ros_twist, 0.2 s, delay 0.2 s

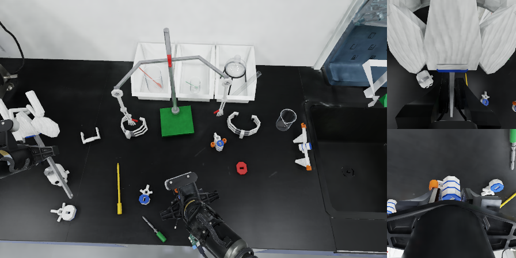R 334 16 92, 40 21 -89, -42 91 2, 29. L 410 380 240, 57 -9 -82, 15 -97 21, 5. Camera 170 -13 839, 47 2 -88, 4 -100 0

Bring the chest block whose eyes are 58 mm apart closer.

right_twist: {linear: {x: -0.047, y: 0.030, z: -0.040}, angular: {x: 0.03, y: -0.05, z: 0.02}}
right_gripper: {position: 0.000}
left_twist: {linear: {x: 0.000, y: 0.000, z: 0.000}, angular: {x: 0.00, y: 0.00, z: 0.00}}
left_gripper: {position: 0.000}
